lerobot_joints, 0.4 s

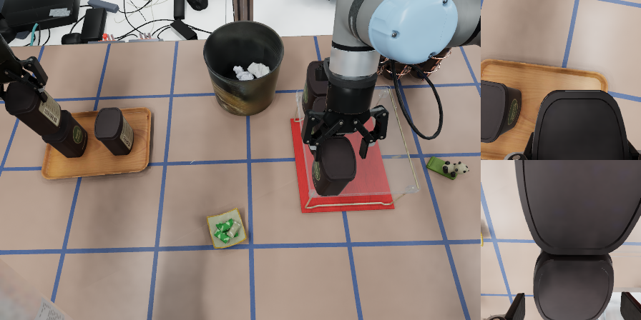R joints 96 -75 83 -71 -88 4, 440 -177 248, -49 -2 -87, 3 -100 0, 88. L joints -67 -118 -67 -99 94 191, 619 514 223, -26 -6 -96, -20 98 -1, 71. Camera 183 1 804, 42 3 -91, -1 -100 -4
{"right_j1.pos": 96.4, "right_j2.pos": -75.1, "right_j3.pos": 83.4, "right_j4.pos": -70.6, "right_j5.pos": -88.3, "right_j6.pos": 3.9, "right_grip.pos": 100, "left_j1.pos": -66.7, "left_j2.pos": -118.3, "left_j3.pos": -67.3, "left_j4.pos": -98.6, "left_j5.pos": 93.5, "left_j6.pos": 191.2, "left_grip.pos": 81}

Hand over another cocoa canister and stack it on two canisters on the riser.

{"right_j1.pos": 96.3, "right_j2.pos": -74.3, "right_j3.pos": 80.4, "right_j4.pos": -68.2, "right_j5.pos": -88.2, "right_j6.pos": 3.9, "right_grip.pos": 100, "left_j1.pos": -66.7, "left_j2.pos": -118.0, "left_j3.pos": -66.7, "left_j4.pos": -99.2, "left_j5.pos": 93.5, "left_j6.pos": 191.2, "left_grip.pos": 36}
